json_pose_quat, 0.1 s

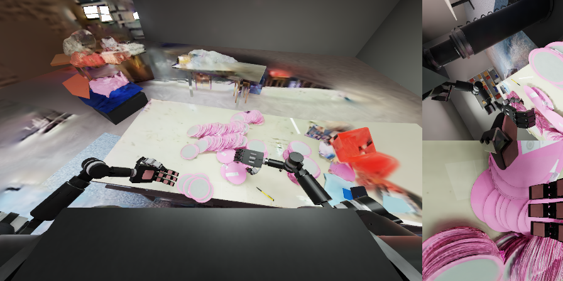R 564 -268 94, -31 60 -74, 94 30 -15, 71, tips -28 90 163, -15 162 187, -19 187 164, -16 207 137. L 424 277 242, 60 -80 6, 41 37 83, 117, tips -31 -93 163, 54 -218 211, 49 -243 185, 45 -260 152. Base. Camera 108 -2 932, 65 0 -76, 0 -100 0
{"right": {"position": [0.564, -0.268, 0.094], "rotation": [0.326, -0.572, -0.737, -0.150], "gripper": 0.071, "thumb": [-0.028, 0.090, 0.163], "index": [-0.015, 0.162, 0.187], "middle": [-0.019, 0.187, 0.164], "ring": [-0.016, 0.207, 0.137]}, "left": {"position": [0.424, 0.277, 0.242], "rotation": [0.726, 0.561, 0.396, 0.025], "gripper": 0.117, "thumb": [-0.031, -0.093, 0.163], "index": [0.054, -0.218, 0.211], "middle": [0.049, -0.243, 0.185], "ring": [0.045, -0.260, 0.152]}, "base": [0.000, 0.000, 0.000]}

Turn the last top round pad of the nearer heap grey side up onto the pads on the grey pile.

{"right": {"position": [0.567, -0.272, 0.091], "rotation": [0.325, -0.573, -0.737, -0.149], "gripper": 0.070, "thumb": [-0.029, 0.090, 0.163], "index": [-0.015, 0.163, 0.188], "middle": [-0.019, 0.187, 0.165]}}
